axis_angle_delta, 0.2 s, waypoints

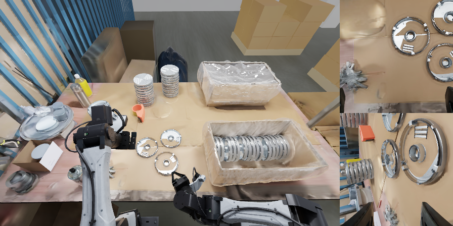R 179 43 126, 79 40 -46, -38 -27 -88, 45. L 275 271 297, 46 -1 -89, -3 -100 0, 98. Camera -43 69 838, 66 0 -75, -1 -100 0

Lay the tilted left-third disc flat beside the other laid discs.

right position: -0.2 1.0 2.0; rotation: 0.91 -0.07 0.40 3.8; gripper: 4.6
left position: 0.0 0.0 0.0; rotation: 0.34 -0.93 -0.16 0.1; gripper: 9.8
